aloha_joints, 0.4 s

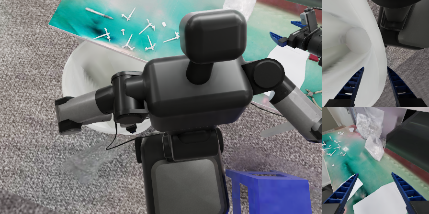R joints 62 -47 -70 -129 57 -59 45, 233 -424 227, 74 29 -60, 35 -94 -3, 102. L joints 0 66 -77 -120 6 55 88, 11 270 -208, -3 -1 -100, -98 -20 3, 67. Camera -244 145 1175, 23 -3 -97, -14 -99 0
[-0.008, 1.156, -1.348, -2.090, 0.100, 0.955, 1.544, 0.66, 1.088, -0.822, -1.213, -2.244, 0.990, -1.023, 0.782, 1.00]

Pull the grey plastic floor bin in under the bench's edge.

[-0.001, 1.230, -1.338, -2.221, 0.109, 1.013, 1.533, 0.65, 1.088, -0.822, -1.213, -2.244, 0.990, -1.023, 0.782, 1.00]
